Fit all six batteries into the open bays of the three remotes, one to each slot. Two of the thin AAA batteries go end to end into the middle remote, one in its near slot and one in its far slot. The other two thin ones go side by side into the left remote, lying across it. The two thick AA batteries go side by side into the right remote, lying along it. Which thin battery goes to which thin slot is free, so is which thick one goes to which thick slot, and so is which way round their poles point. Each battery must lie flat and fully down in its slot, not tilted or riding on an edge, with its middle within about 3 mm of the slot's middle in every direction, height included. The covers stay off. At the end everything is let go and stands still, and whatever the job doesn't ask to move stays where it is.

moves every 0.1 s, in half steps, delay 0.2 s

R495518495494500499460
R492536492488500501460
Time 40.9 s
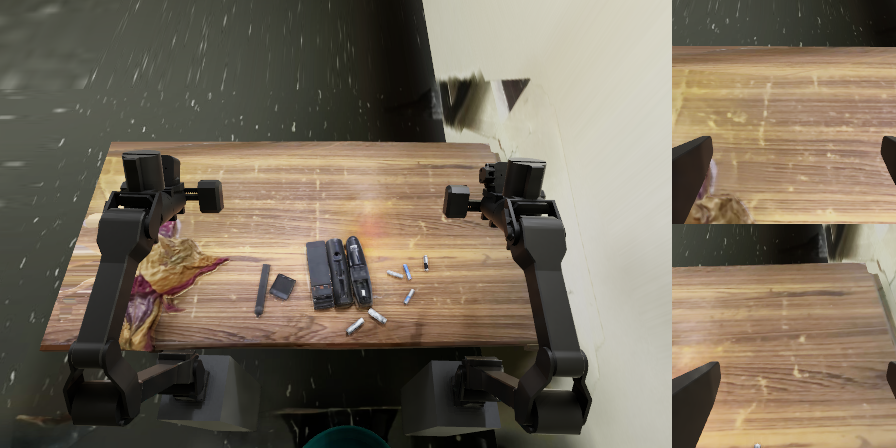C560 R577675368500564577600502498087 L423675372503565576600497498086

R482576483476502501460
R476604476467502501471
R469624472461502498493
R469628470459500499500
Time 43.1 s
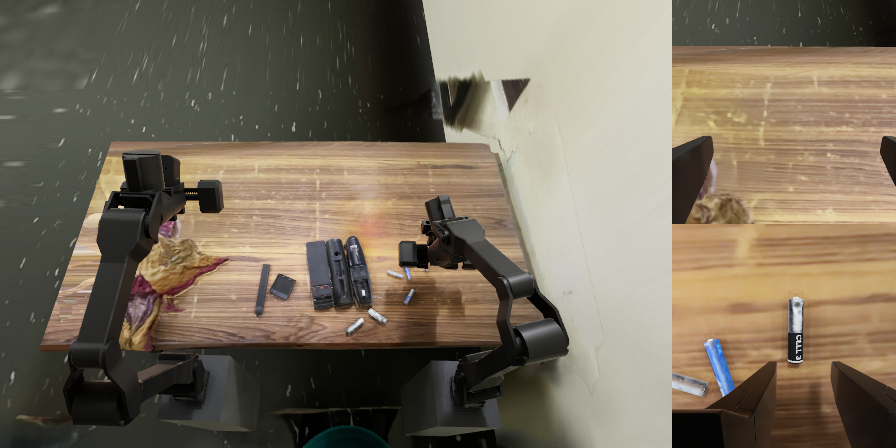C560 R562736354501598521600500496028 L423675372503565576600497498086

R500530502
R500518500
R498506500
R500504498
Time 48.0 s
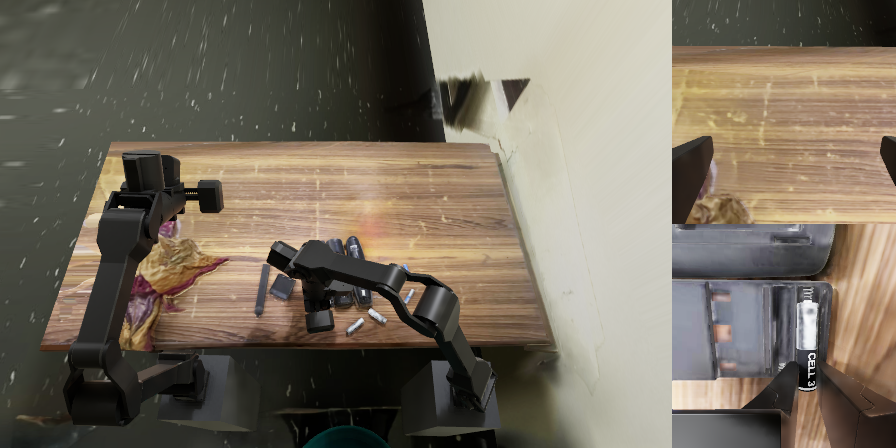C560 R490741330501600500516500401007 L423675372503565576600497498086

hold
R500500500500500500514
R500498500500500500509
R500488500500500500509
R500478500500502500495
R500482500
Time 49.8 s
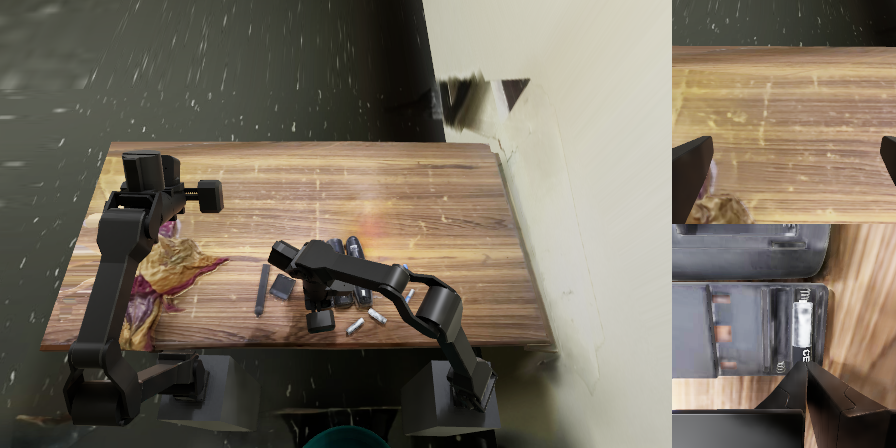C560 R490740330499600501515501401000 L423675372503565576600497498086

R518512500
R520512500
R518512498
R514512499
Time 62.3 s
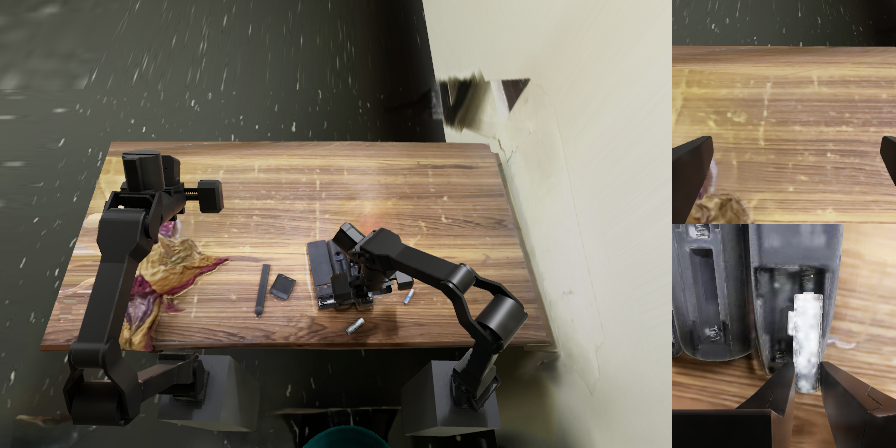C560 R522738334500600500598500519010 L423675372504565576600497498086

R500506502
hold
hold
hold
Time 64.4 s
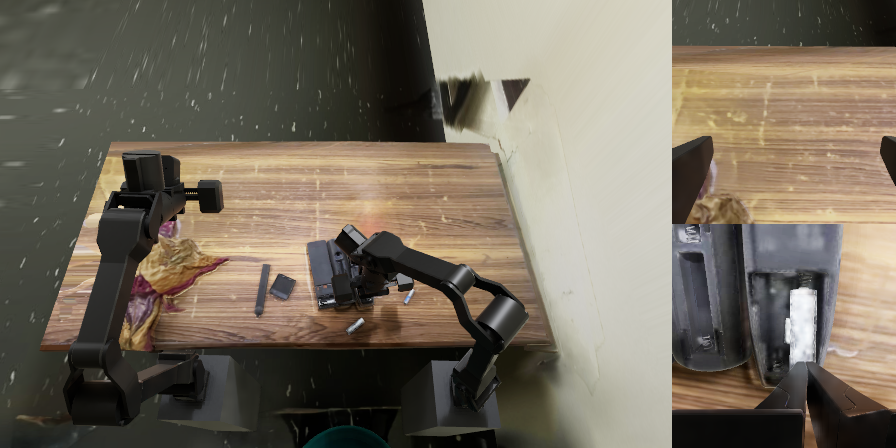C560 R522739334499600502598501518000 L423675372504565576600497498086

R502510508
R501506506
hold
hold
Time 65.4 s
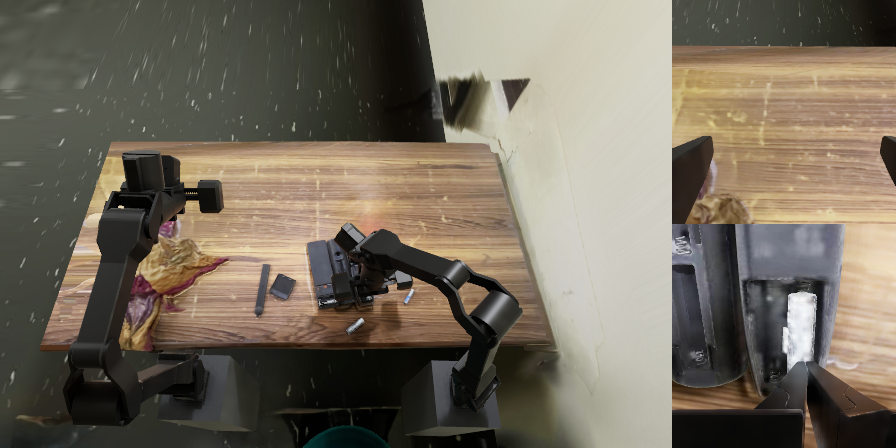C560 R522740336500600500598500518000 L423675372504565576600497498086

R546478523513444503500
R565488535515422505500
R574496539518410506500
R576498539517408511500
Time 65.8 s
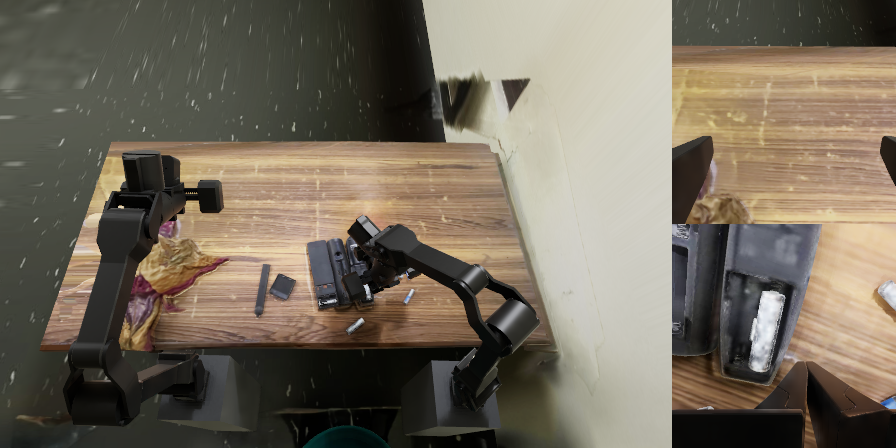C560 R531735340496600506586500550000 L423675372504565576600497498086

R571498536513410512500
R553498527508434510500
R535498519506454507500
R514500507501480504500
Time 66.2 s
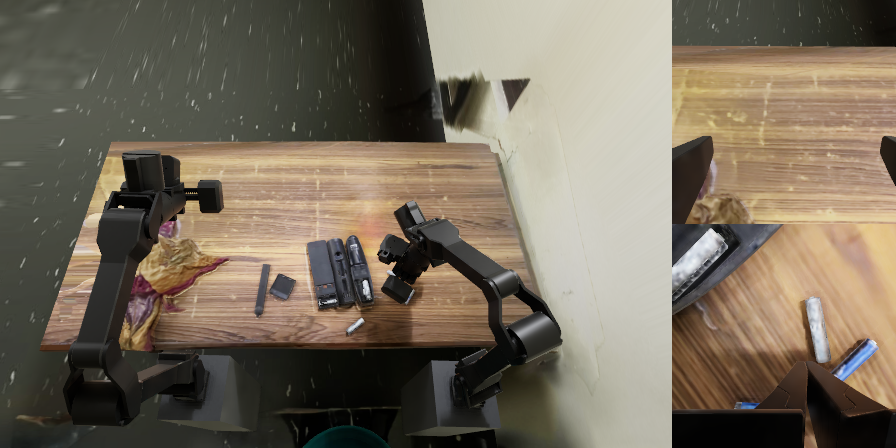C560 R545734347482598508542500591000 L423675372504565576600497498086

R505498503
hold
hold
hold
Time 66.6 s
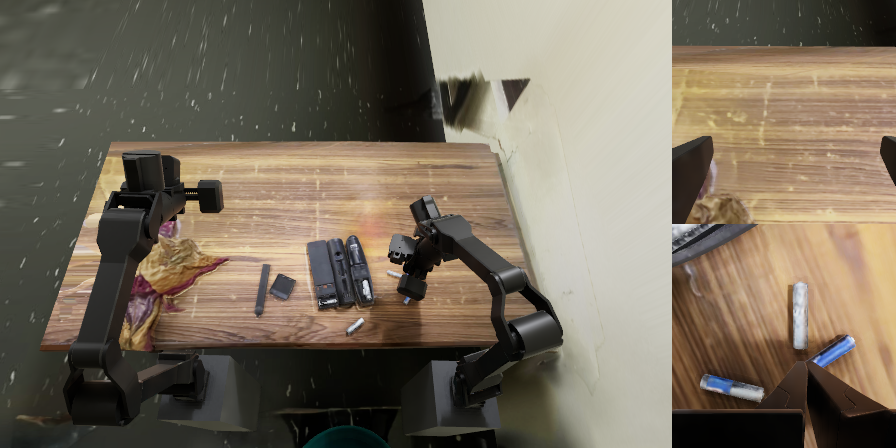C560 R547734348480598507535501594000 L423675372504565576600497498086

hold
R496508501500500500522
R491516504500498500522
R487526505500498500518
R485532507500498500500
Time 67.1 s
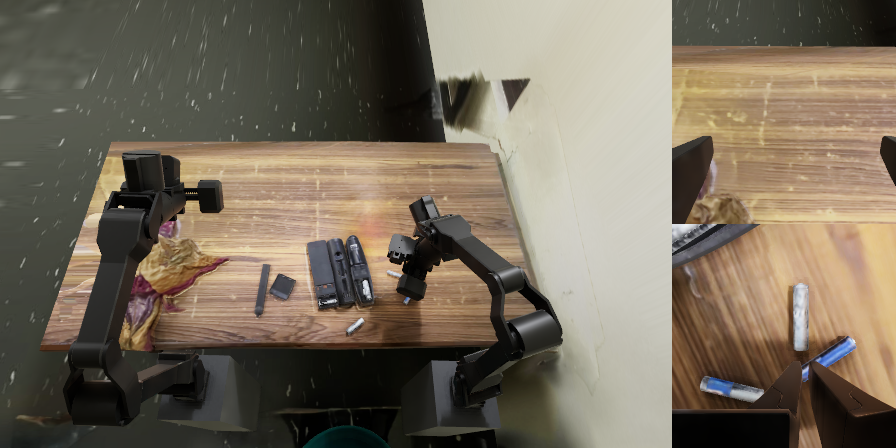C560 R546735348480598507535501594014 L423675372504565576600497498086

R489536506
R495534503
R498524500
R500514500
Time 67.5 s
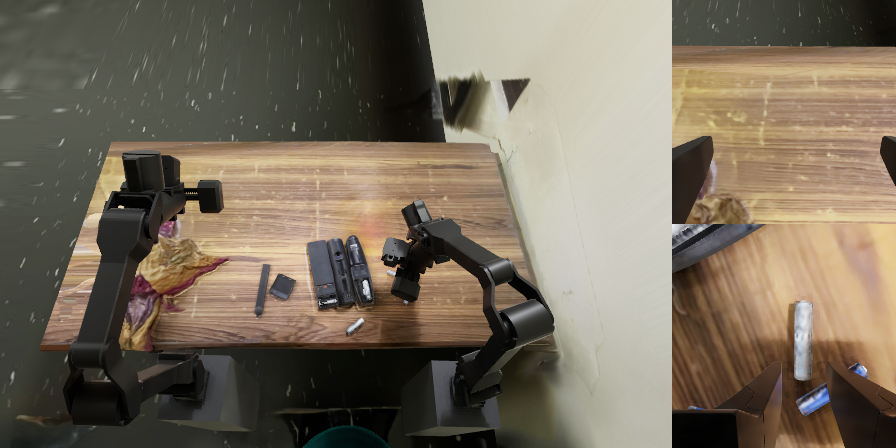C560 R544742349479598506533501594023 L423675372504565576600497498086

R500506500
hold
hold
hold
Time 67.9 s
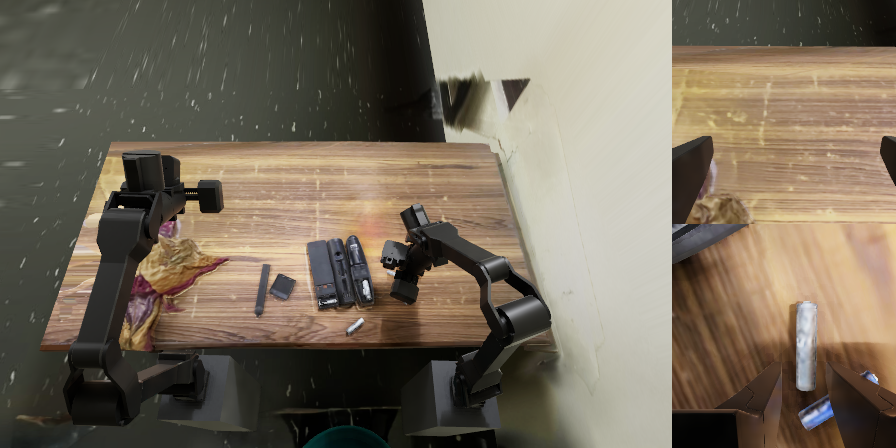C560 R544744349479598506533501594023 L423675372504565576600497498086

R500500500500500500477
R500500500500500500477
R500500500500500500491
R500500500500500500493
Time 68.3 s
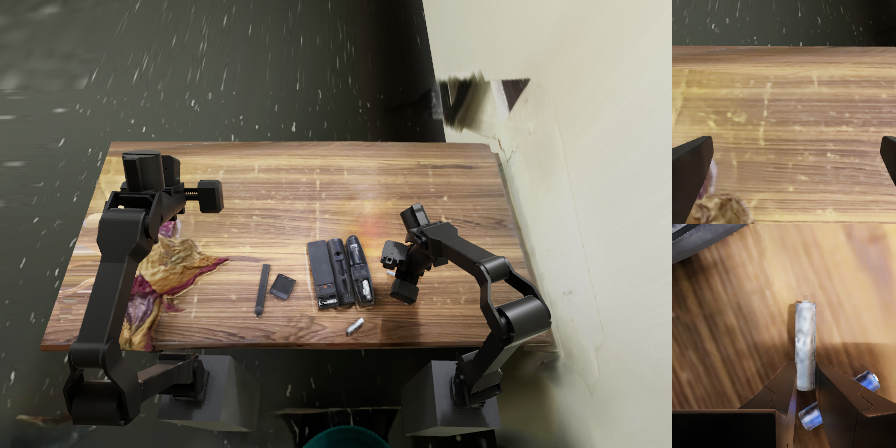C560 R544744349479598506533501594007 L423675372504565576600497498086

R500500500500500500493
R500500500500500500493
R500492500
R500484500
R494462499502498500493
R489444496502496498493
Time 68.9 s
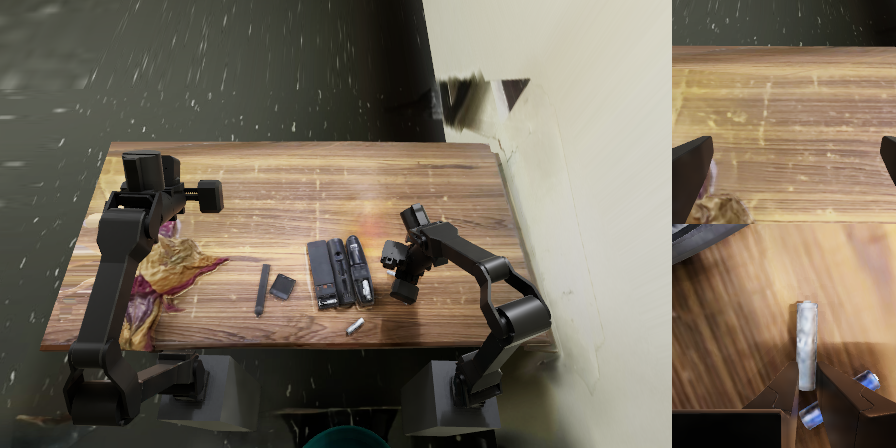C560 R544743349480598506533501594007 L423675372504565576600497498086

R460450486499488494493
R436464479498480492493
R409484469497472488493
R394496466497468486493
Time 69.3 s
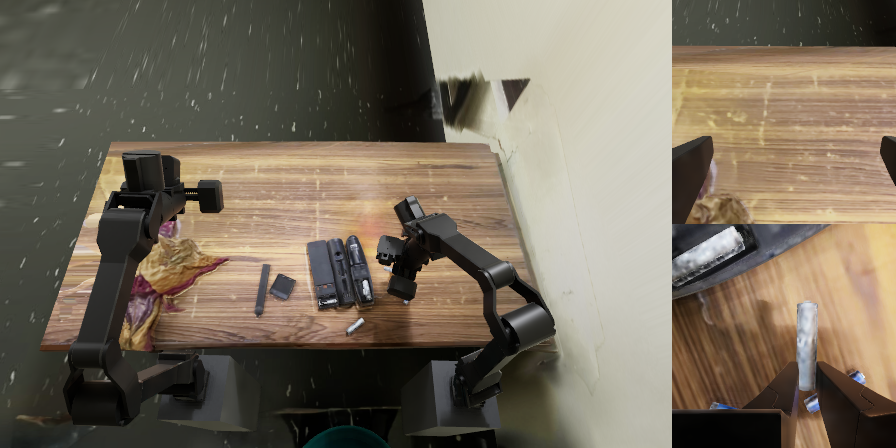C560 R536734346483598504526500597007 L423675372504565576600497498086

R387502461497466486493
R390502463499466486493
R394502464501468485493
R396502465501470485493
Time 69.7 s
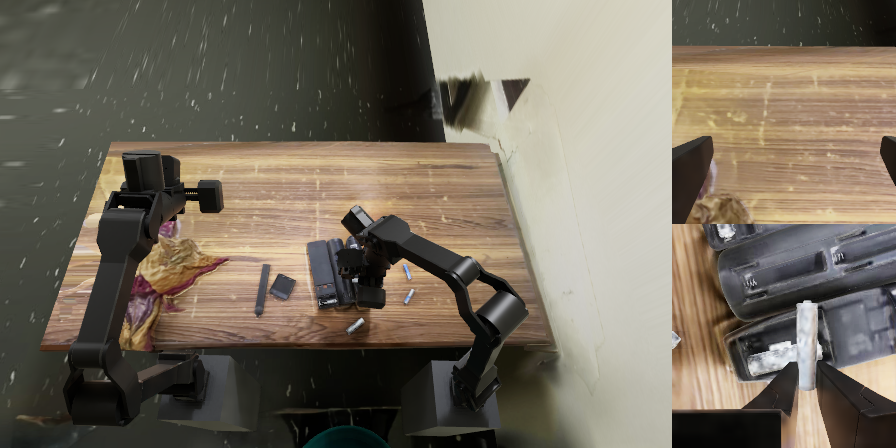C560 R515734339492600499503501600007 L423675372504565576600497498086

R425502475502478489493
R450500484501484494493
R478500494501492496493
R493500497
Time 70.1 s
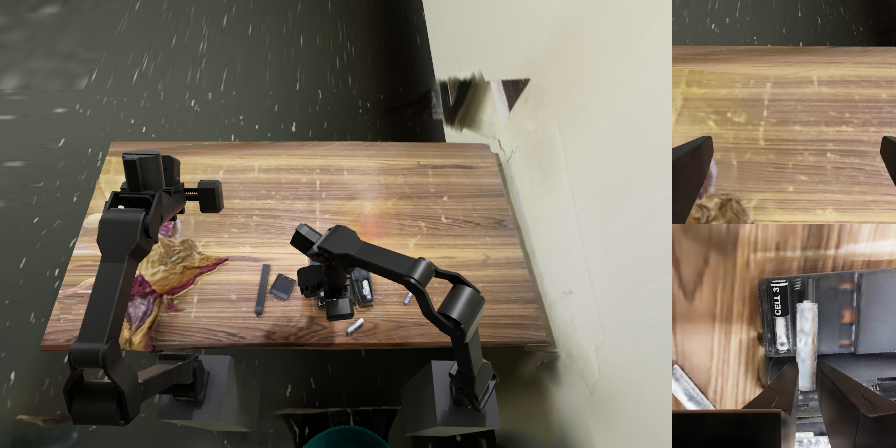C560 R499735334499600499486501599007 L423675372504565576600497498086

hold
hold
hold
hold
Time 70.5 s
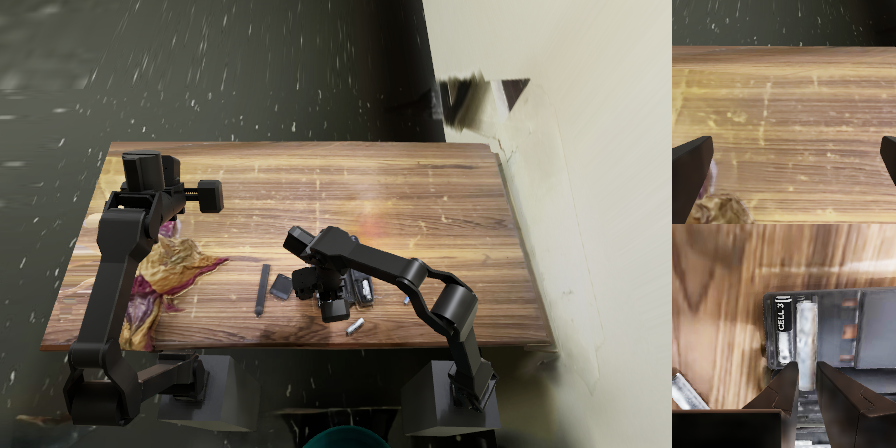C560 R498735334501600499485501599007 L423675372504565576600497498086

R505506503
R509512502500498500493
R511520504500496500493
R511524504500494500493
R507522503
R500518502
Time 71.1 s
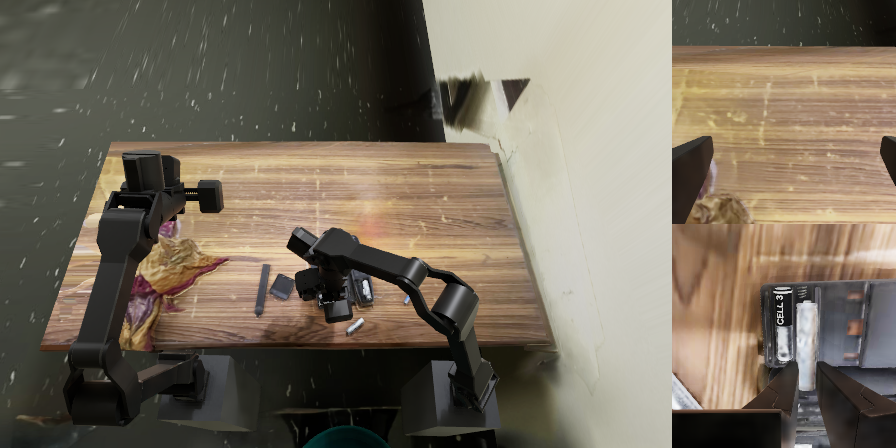C560 R500738334501600499483501599007 L423675372504565576600497498086

R498512500
R498508500
R498504500
hold
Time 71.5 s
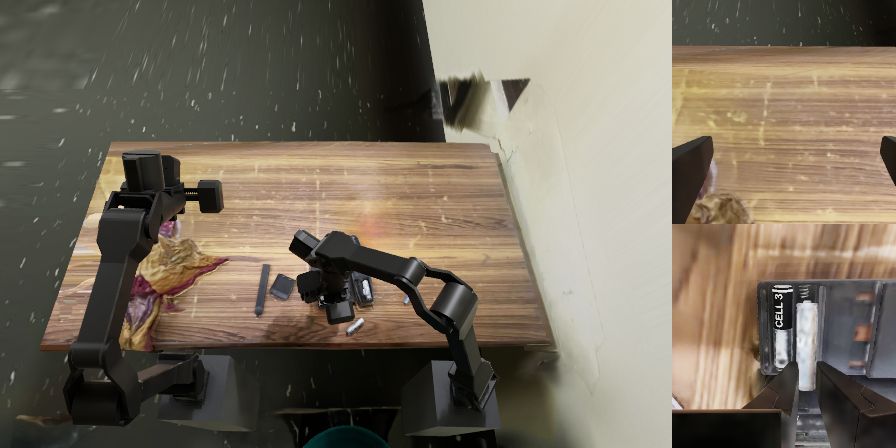C560 R500741334501600499482501598007 L423675372504565576600497498086

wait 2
R500498502500500500514
R500496502500500500510
R500488500500500500509
R500476500
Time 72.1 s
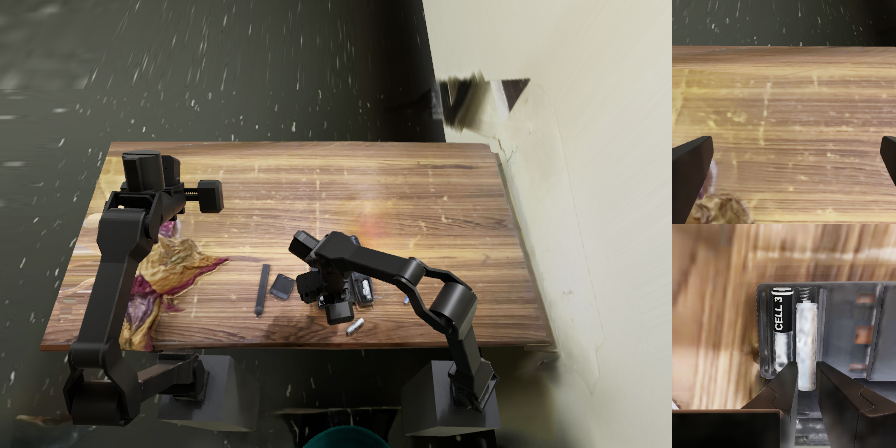C560 R500741334501600499482501598021 L423675372504565576600497498086

R500484500
R500494500
hold
hold
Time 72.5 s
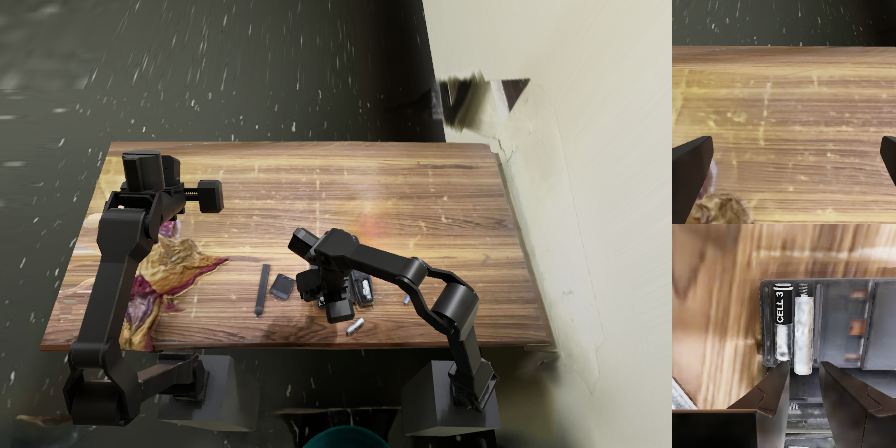C560 R500738334501600499482501598016 L423675372504565576600497498086

hold
R498502500500500500484
R496506499500498500484
R500512498
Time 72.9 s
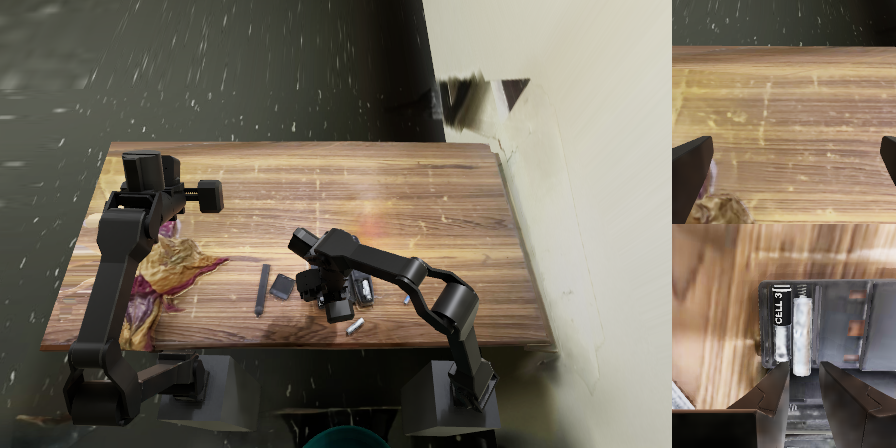C560 R500738334501600499482501598003 L423675372504565576600497498086

R502518498
R502518498
R499514496
R495512495
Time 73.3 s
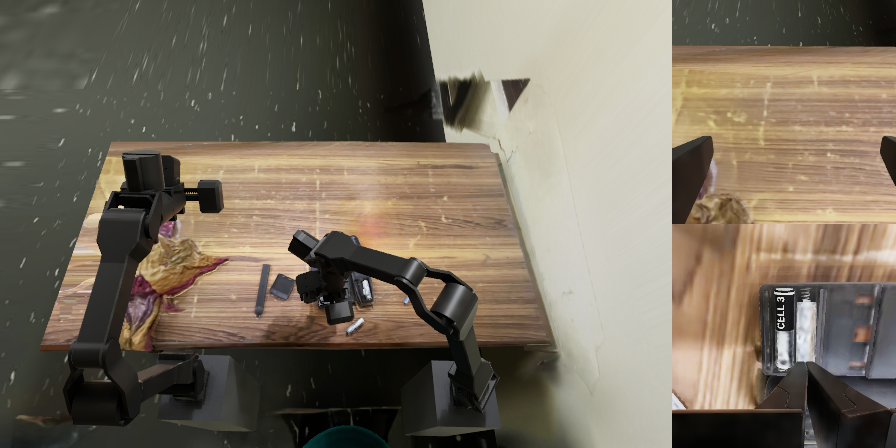C560 R500740334500600500481500598000 L423675372504565576600497498086

R491510496
R489508496
R489508496
R495508497
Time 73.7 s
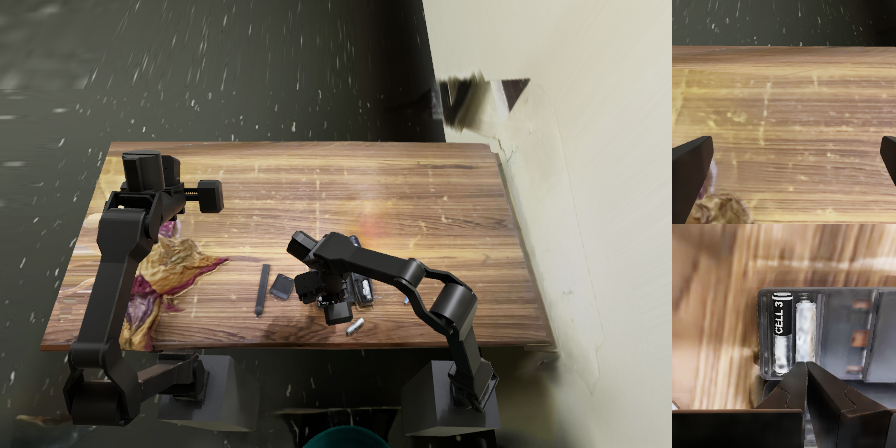C560 R498740334500600501481499598000 L423675372504565576600497498086

R499508496
R501508496
R501508496
R501510496
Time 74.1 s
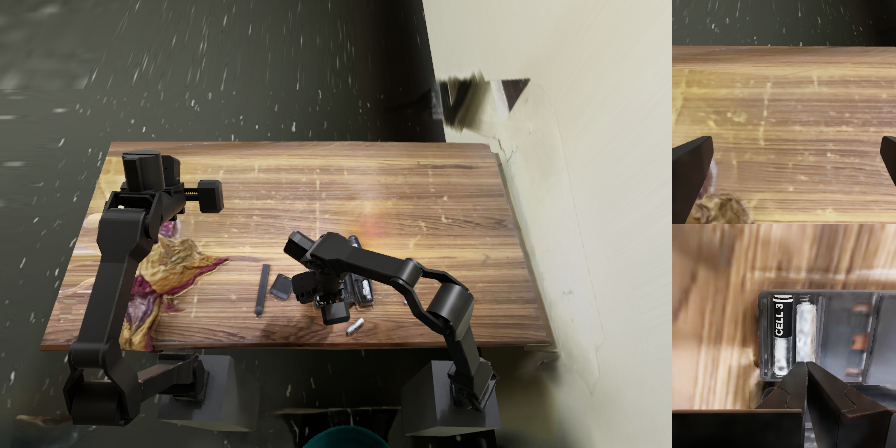C560 R498740334500600501481499598000 L423675372504565576600497498086

R501510496
R499508496
R501508496
R501506496
R501508496
R501508496
R501508496
R501508496
R499508496
R497508495
R495508495
R497510495
R499508496
R499508496
R501510496
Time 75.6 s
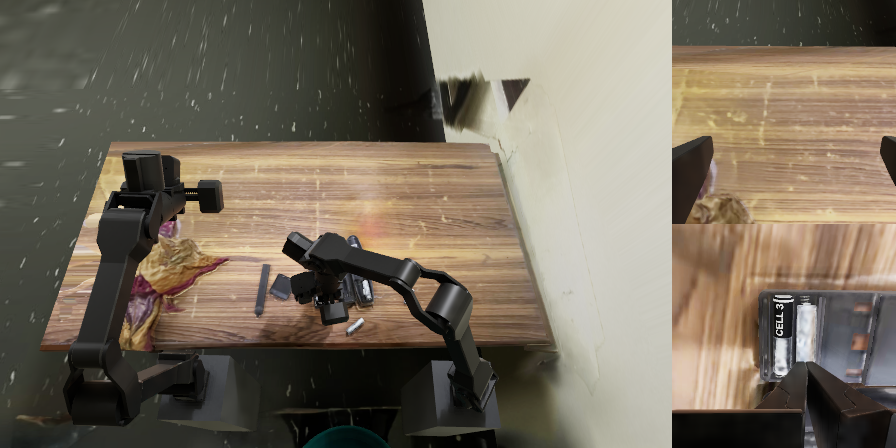C560 R497741334500600501481499598000 L423675372504565576600497498086

R501508496
R501508496
R501510496
R499508496
R501508496
R499508496
R501508496
R501508496
R501508496
R501508496
R499510496
R497508495
R495508495
R495508495
R499508496
R501510496
R501510496
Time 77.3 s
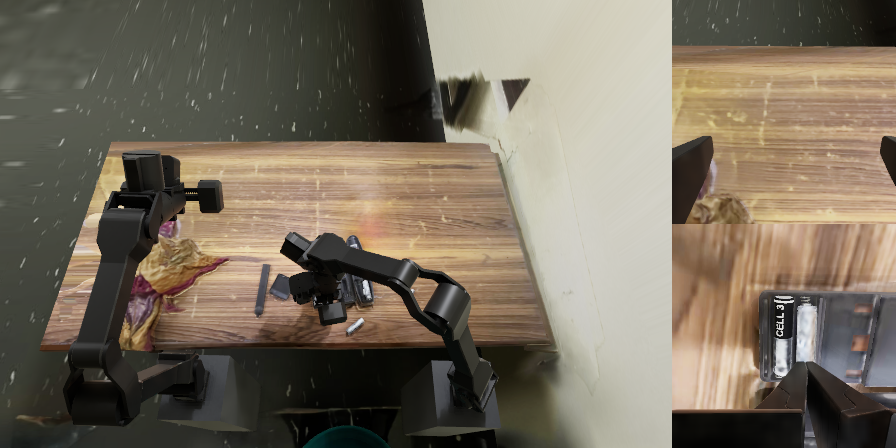C560 R496740334500600501481499598000 L423675372504565576600497498086

R501508496
R501508496
R501508496
R501508496
R501508496
R501508496
R501508496
R501508496
R501508496
R501508496
R501512496
R501514494
R501516494
R503518493
R501518494
R497510497
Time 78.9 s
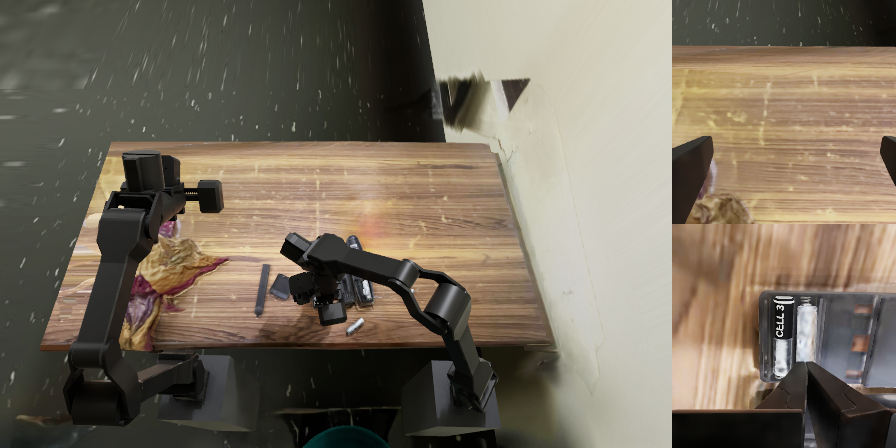C560 R496742334500600501481499598000 L423675372504565576600497498086

R495508495
R495508495
R499508496
R501508496
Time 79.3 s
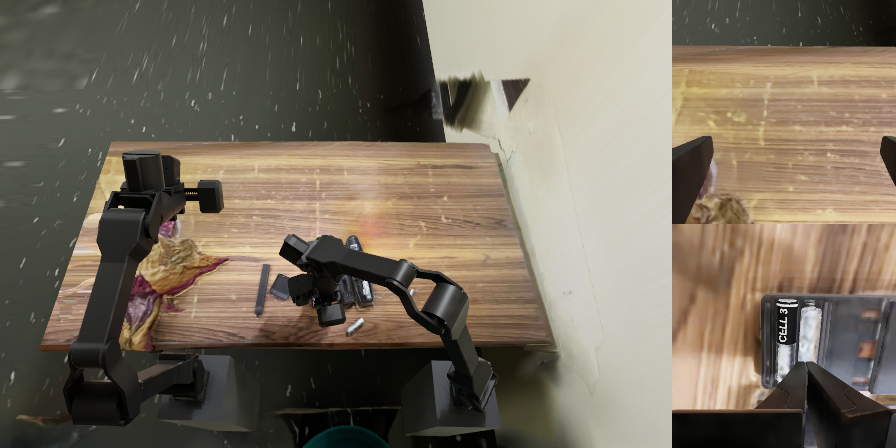C560 R495742334500600501481499598000 L423675372504565576600497498086

R501508496
R501508496
R501508496
R501508496
R501508496
R501508496
R501508496
R501510494
R501508496
R501508496
R501508496
R502504498
R502502498
R502488498
R502476500
R515468493497492505500
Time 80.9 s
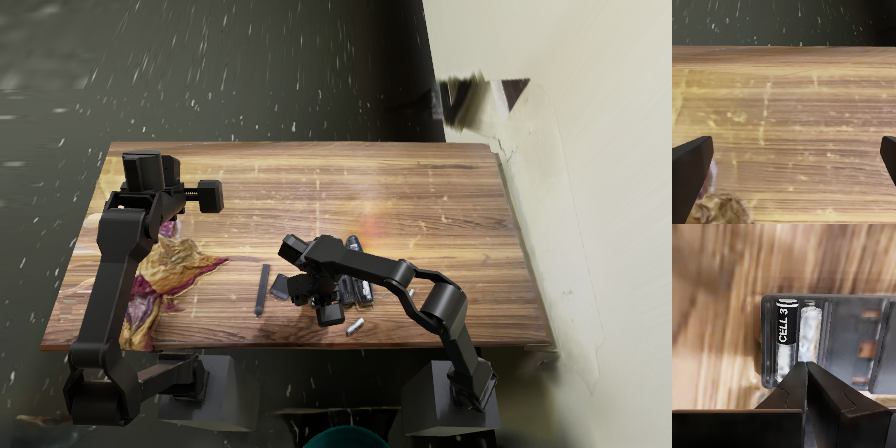C560 R495742334501600501481499598000 L423675372504565576600497498086

R526462486498486509500
R553476472495468513500
R575488461494456520500
R588498454492450520500
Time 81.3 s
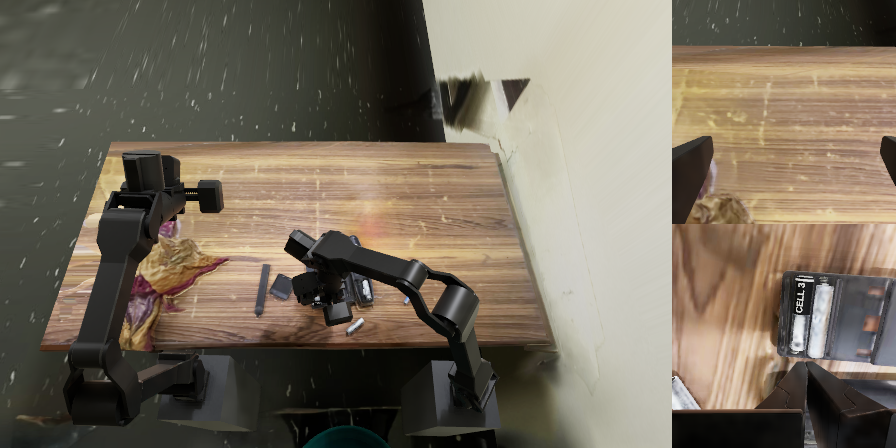C560 R500735330496600498472501596000 L423675372504565576600497498086

R586498455490452521500
R563498468493464516500
R542500477494474511500
R518500488497488505500
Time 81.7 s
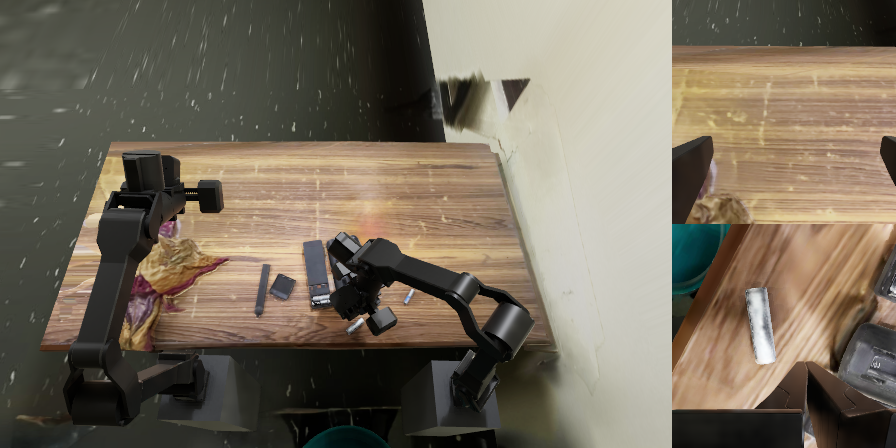C560 R517735322484598487442501581000 L423675372504565576600497498086

R505500495
hold
hold
hold
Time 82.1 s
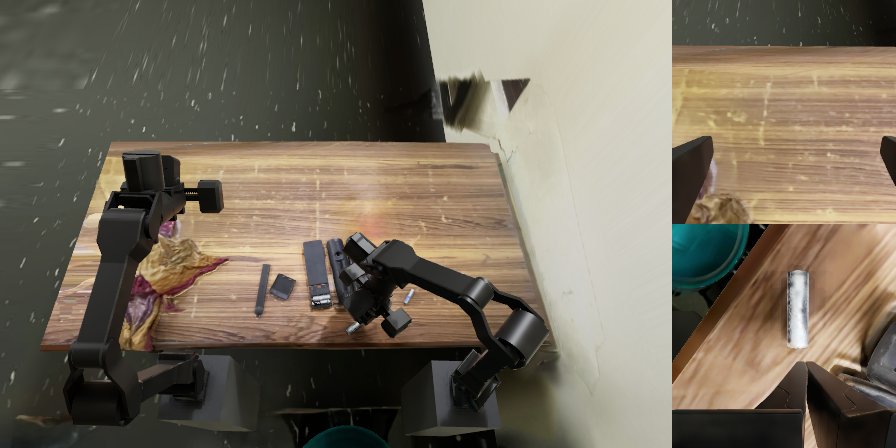C560 R519735320483597485438501579000 L423675372504565576600497498086

R495506497500500500527
R492512493500498500527
R489522488500498500521
R487532486
R490534492
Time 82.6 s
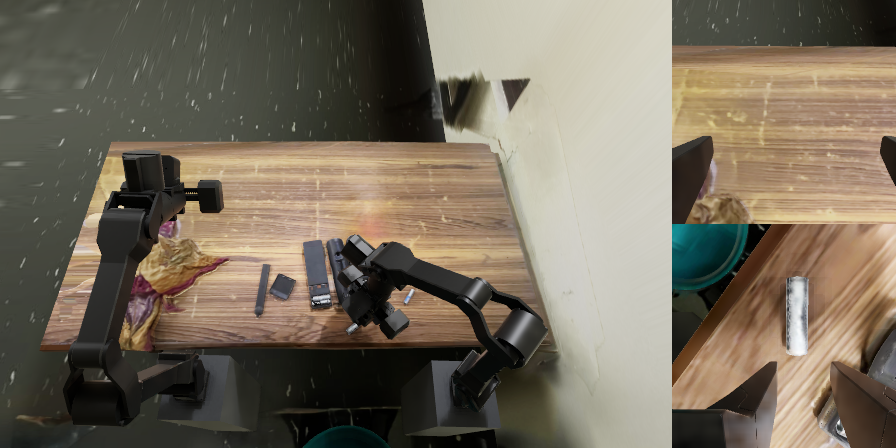C560 R518737319482597485438501578028 L423675372504565576600497498086

R493532495
R498522498
R500514500
R500506500
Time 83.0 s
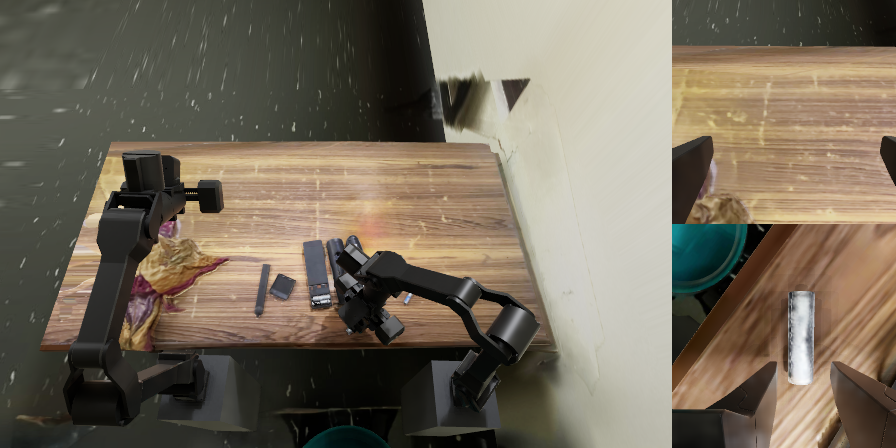C560 R516742318482597485438500578027 L423675372504565576600497498086

hold
hold
hold
hold
